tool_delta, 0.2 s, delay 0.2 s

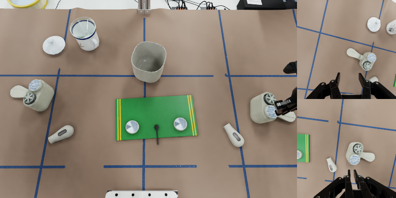R 470 634 193, 3 100 -8, 99 -2 14, 17. L -605 597 262, 12 99 0, 97 -12 23, 60. Camera 792, 1 94 35, 100 -1 0

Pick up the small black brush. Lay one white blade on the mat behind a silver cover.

R484313524502505502499 L473607558493496486501
